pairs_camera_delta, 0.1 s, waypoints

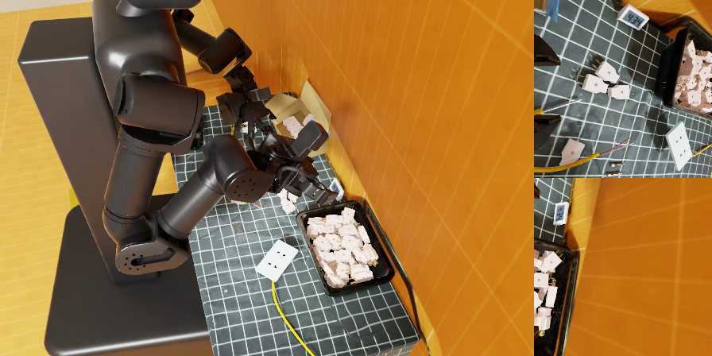R 142 6 1137, 71 15 69, 44 68 -59, 105. L -12 -91 1429, 32 93 18, -86 37 -36, 50. Camera 1094, 0 -68 -73

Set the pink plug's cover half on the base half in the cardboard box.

L: position x=-12 y=+16 z=-13 rotation rx=+0.1 ry=+9.8 rz=+10.0 grip=+7
